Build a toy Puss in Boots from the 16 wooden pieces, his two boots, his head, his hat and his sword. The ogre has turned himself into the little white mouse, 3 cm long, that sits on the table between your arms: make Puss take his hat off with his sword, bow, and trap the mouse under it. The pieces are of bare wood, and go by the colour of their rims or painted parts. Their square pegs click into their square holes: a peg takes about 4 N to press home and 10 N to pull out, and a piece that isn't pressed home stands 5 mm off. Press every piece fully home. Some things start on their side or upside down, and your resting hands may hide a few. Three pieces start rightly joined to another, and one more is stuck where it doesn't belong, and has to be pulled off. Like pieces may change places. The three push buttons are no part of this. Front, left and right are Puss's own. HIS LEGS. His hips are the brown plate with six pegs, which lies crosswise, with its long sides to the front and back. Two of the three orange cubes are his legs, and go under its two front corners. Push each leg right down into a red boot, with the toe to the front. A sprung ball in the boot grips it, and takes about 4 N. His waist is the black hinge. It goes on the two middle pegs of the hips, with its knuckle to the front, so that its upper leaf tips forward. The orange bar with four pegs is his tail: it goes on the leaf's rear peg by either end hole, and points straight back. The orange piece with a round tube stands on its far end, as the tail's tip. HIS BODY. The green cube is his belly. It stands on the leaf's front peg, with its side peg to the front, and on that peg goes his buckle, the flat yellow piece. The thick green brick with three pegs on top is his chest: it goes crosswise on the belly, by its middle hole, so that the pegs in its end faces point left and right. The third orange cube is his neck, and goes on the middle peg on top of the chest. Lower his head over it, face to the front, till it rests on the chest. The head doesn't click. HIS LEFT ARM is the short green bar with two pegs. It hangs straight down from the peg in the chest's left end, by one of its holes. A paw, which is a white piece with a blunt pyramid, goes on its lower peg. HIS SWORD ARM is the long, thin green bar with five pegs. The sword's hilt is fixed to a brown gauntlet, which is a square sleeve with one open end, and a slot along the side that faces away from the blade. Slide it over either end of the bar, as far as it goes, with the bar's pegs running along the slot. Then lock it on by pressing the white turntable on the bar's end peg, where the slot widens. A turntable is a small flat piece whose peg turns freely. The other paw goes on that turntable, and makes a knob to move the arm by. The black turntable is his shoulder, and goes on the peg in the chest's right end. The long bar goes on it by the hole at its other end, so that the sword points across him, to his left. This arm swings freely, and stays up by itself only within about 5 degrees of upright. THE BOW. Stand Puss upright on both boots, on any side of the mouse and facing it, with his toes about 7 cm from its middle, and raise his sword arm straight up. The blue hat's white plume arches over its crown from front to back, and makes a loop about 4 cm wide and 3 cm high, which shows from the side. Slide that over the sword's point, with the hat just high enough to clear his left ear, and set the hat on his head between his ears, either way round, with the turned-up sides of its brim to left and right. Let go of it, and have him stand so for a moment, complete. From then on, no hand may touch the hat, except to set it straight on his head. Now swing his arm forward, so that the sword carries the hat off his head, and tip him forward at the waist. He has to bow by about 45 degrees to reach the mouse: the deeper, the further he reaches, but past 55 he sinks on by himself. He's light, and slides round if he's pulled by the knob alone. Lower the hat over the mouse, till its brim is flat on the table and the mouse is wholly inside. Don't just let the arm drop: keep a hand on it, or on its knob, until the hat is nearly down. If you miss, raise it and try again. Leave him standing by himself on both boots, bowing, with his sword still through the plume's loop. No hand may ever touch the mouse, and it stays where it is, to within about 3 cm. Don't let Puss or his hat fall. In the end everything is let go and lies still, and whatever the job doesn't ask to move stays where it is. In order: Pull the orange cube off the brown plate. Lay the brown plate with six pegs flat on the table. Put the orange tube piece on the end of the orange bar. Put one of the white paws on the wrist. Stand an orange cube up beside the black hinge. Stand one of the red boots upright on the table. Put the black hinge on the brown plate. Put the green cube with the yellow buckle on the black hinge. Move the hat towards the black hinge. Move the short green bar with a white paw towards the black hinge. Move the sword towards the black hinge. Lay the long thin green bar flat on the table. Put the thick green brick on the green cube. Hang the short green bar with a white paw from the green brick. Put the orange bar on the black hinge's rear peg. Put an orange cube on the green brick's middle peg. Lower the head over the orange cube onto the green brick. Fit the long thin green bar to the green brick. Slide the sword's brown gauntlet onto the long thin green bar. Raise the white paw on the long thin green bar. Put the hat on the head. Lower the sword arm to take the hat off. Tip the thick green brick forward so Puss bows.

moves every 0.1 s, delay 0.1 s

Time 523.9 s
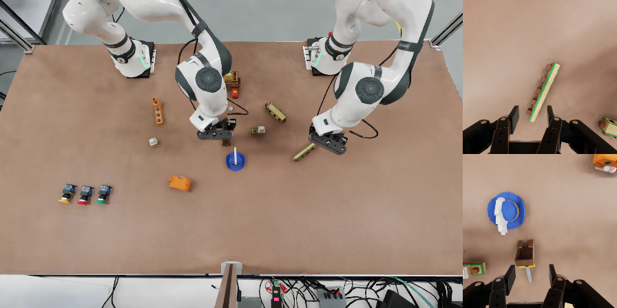C571 R481702344501600505400501501053e408584422 L586704332501600501415501553046e610569425

R456487497 L498516504500511501500
R454486497 L499517504499511501500
R453486496 L498518504499513501500
R449486493498498501500 L497519505499515501500
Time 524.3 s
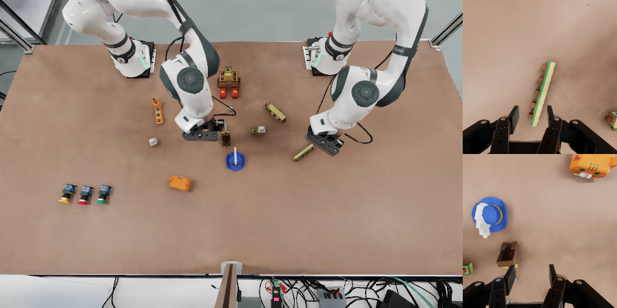C571 R469698342500600506400500501053e402580423 L585708332501600500423501564046e609570423

R458489494498499501500 L498517505500511501500
R456489494497499501500 L499518505500511501500
R455489494497498501500 L499519504500513501500
R450488493497498501500 L499521504500515502500
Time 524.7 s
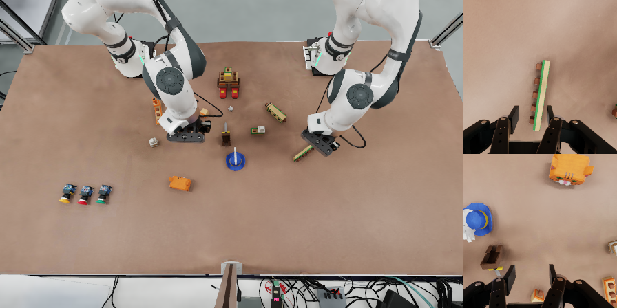C571 R458696339501600505400501502053e396576424 L585712333502600501433501574046e607571421

R459490495497498501500 L499518504500511502500
R457489495497499501500 L500514504500506501500
R455489495497499502500 L500508503499503501500
R451489493497498502500 L499505503
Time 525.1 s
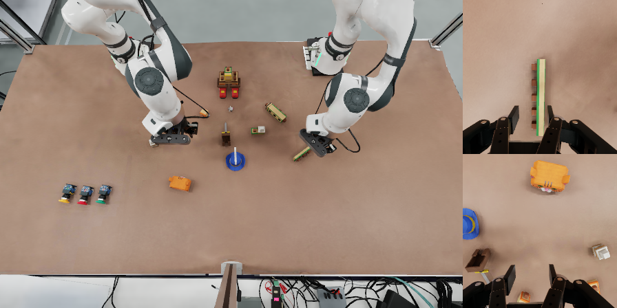C571 R447693336501600504400501502053e391573425 L584716333501600501440500580046e606573419

R459490495498498502500 L499503503
R458490494498498501500 L500503504
R456490494497498501500 L500503504
R451489493497498501500 L501502504
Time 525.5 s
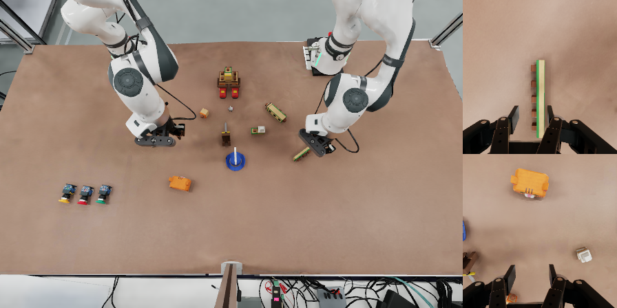C571 R435691333501600504400501501053e386571426 L584717333501600500440500580046e606573419

R459490495497499501500 L500500503
R458490495497499501500 L500499502
R456490495497498502500 L499498501
R453490494497498502500 L499497500
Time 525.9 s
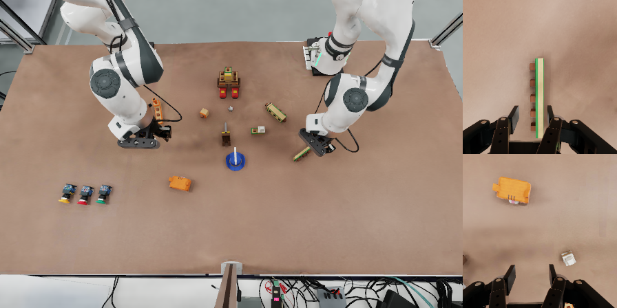C571 R424689330501600503400501502053e382569427 L584717334500600500440500580046e606573419

R460491495498498502500 L499497500
R464491496498498501500 L499497500
R469492497497498501500 L500497500
R471493498497498502500 L500497500
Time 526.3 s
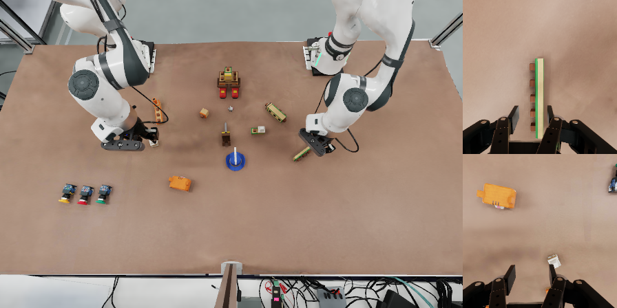C571 R414688327502600502400502501053e378568428 L584717334500600500440500580046e606573419

R474494499497498502500 L500497501
R477494499498498502500 L500498501
R480494499498499502500
R482494499498499502500
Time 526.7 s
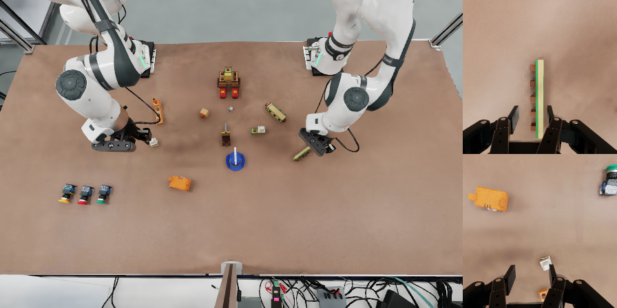C571 R408687326502600502400502501053e376567429 L584717333500600499440500580046e607573419

R483494500498498502500 L501501502
R483494501498498502500 L501501502
R483494501498498502500
R485495501498498502500
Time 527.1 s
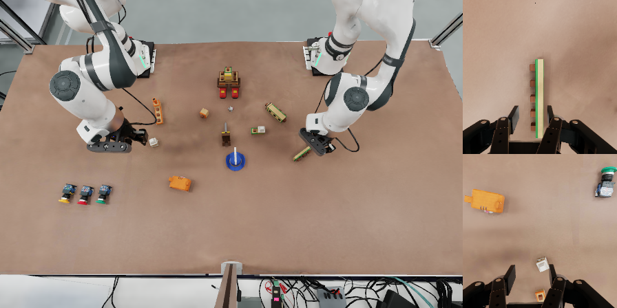C571 R405687325501600502400501502053e376567429 L584717334500600500440500580046e607573419

R488495502498498502500
R490495502498498502500
R492495503498498502500
R492496503498499502500
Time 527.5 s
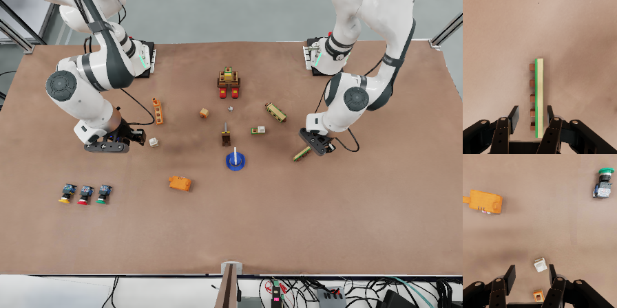C571 R404686325502600501400502501053e375567429 L584717334500600500440500580046e607573419

R492496503498499502500
R494496503
R497497502
R500498501
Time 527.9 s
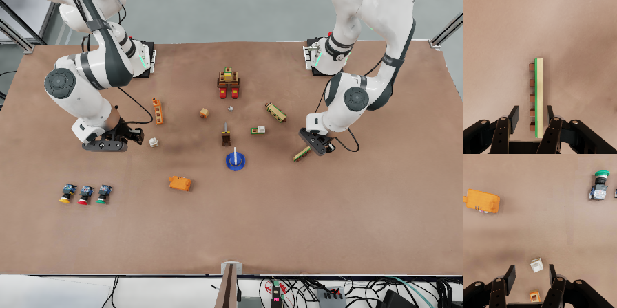C571 R402685326500600500400500499053e374566430 L584717334500600500440500580046e607573419

hold
R502501500
R501502499
R500502499
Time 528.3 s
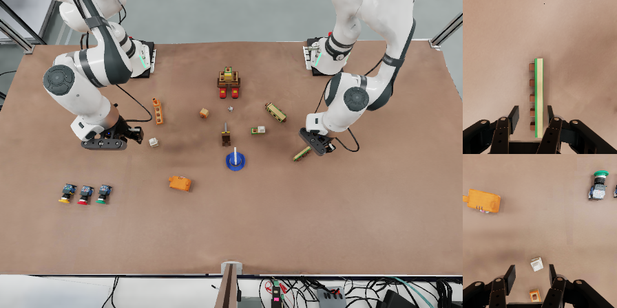C571 R403685326500600500400500500053e373566431 L584717334500600500440500580046e607573419

R499501498
R499501498
R500501498
R500501498
R500501498
R500501498 L499515500
R500501498 L498530501
R500501498 L498537501
R500501498 L498543498
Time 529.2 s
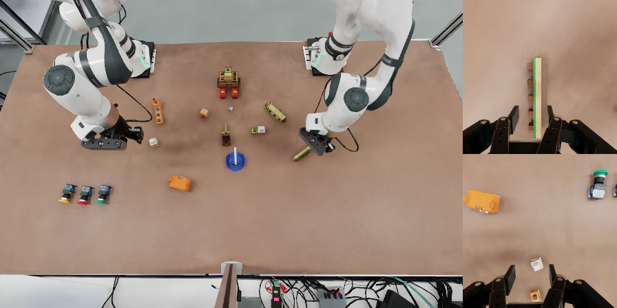C571 R402685326500600500400500500053e373566431 L584719335499600501440499580046e606574418

R500501498 L499544496
R500501498 L499538494
R500501498 L499531493
R500501498 L498522491
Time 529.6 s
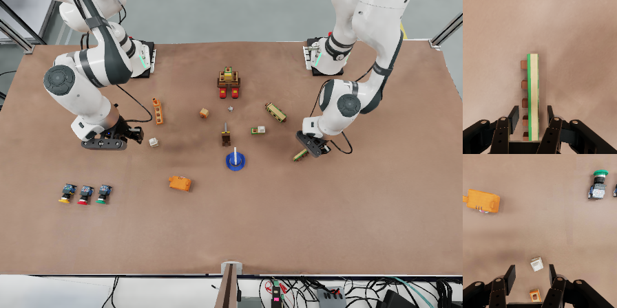C571 R402685326500600500400500500053e373566431 L584729336500600501440499580046e603577414

R500500498 L497517490
L497513490
L497512490
L497512491
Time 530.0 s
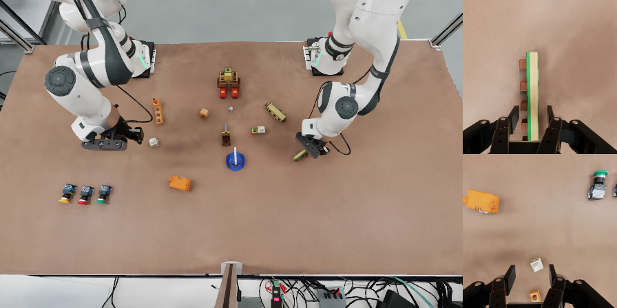C571 R402685326500600500400500500053e373566430 L585730336500600501440499580046e602578412

L497512491
L497512491499500500460
L497512491499500500460
L497511492499500500460
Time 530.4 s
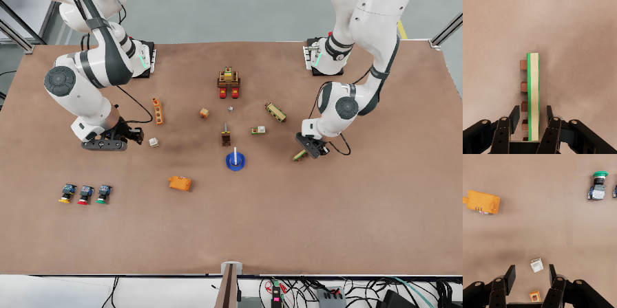C571 R402685326500600499400500500053e374566430 L584731335500600501440499580028e602578412

L498509494500500499473
L498507496500500499474e496505495
L499507496500500499474
L499507497
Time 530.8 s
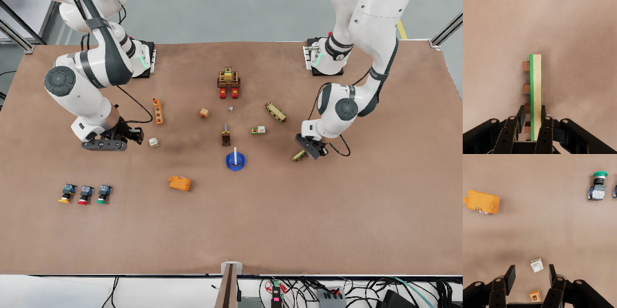C571 R402685326500600499400500500053e374566430 L584731335500600501440499580027e602579411

L499507498
L499507498
L499507498
L499501498
L499495498
L499471498
L500447499
L501449501
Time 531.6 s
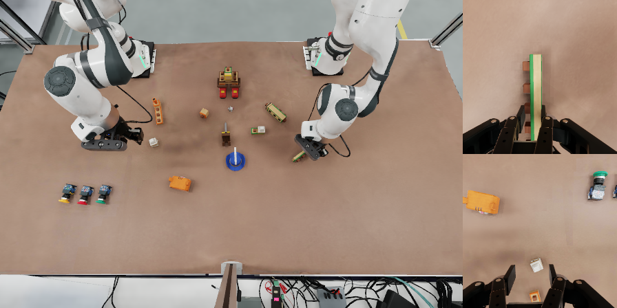C571 R402685326500600499400500501053e373566430 L583729333499600500441499580027e603578412

L503457505
L504472509
L505485511
L506492513501499497490
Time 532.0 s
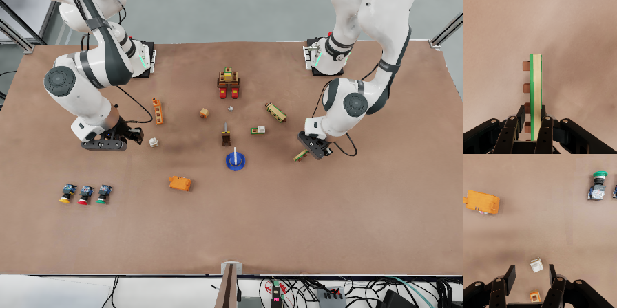C571 R402685326500600499400500501053e373566430 L582719331497600500441498581027e605575416

L506494513501499497490
L505493511
L503492507
L502492504
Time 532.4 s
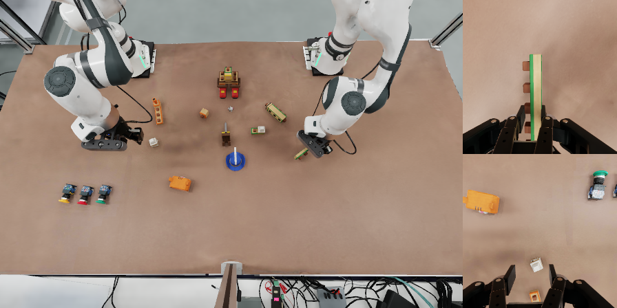C571 R402685326500600500400500501053e373566430 L584719334500600501440499580027e606574417

L501495502
L501498500
hold
L500502498
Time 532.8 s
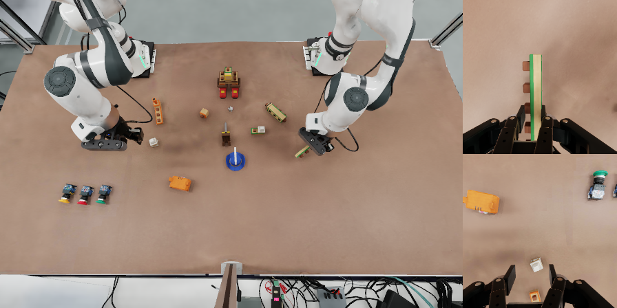C571 R402685326500600500400500501053e374566430 L584717335500600501440499580027e607573419

L500503498
L500502498
L500502498
L500502498
L500502498
L500502498
L500502498
R519485505504497496500 L493489498499507503490
R538470509508495491500 L487475499498514507490
R555455511510494488500 L476461500497521511490
R563447510511494486500 L468448503497523514490
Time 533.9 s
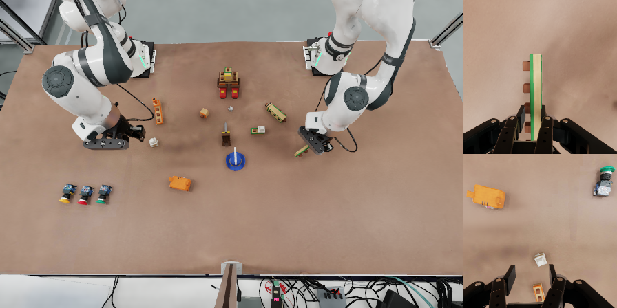C571 R409680328505600506400505497053e374566430 L582715334498600500449499586027e608571421

R565446510510494486500 L460440506496524515490
R564448510510494486500 L457438508496524516490
R562451509510494487500 L453438510495524516490
R562454508510494487500 L452441510495524516490
